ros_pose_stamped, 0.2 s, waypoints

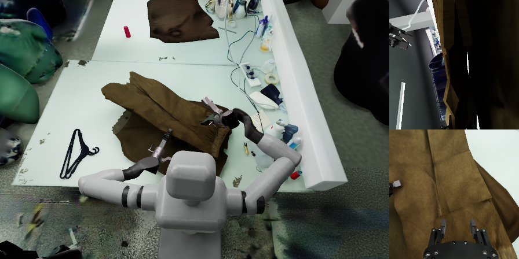R 505 -55 253, 46 47 -76, 72 -69 0, 48. L 457 161 166, 95 -30 -8, -2 22 -98, 17. Camera -149 -1 1288, 49 1 -87, 5 -100 2
right_pose: {position: {x: 0.5046, y: -0.0551, z: 0.2532}, orientation: {x: -0.862, y: -0.367, z: -0.322, w: 0.135}}
right_gripper: {position: 0.0482}
left_pose: {position: {x: 0.4571, y: 0.1615, z: 0.1656}, orientation: {x: -0.371, y: 0.636, z: -0.502, w: 0.454}}
left_gripper: {position: 0.0171}

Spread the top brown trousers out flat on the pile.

right_pose: {position: {x: 0.5102, y: -0.0126, z: 0.2292}, orientation: {x: -0.854, y: -0.400, z: -0.301, w: 0.140}}
right_gripper: {position: 0.0496}
left_pose: {position: {x: 0.4531, y: 0.1614, z: 0.1485}, orientation: {x: -0.382, y: 0.654, z: -0.485, w: 0.437}}
left_gripper: {position: 0.0000}
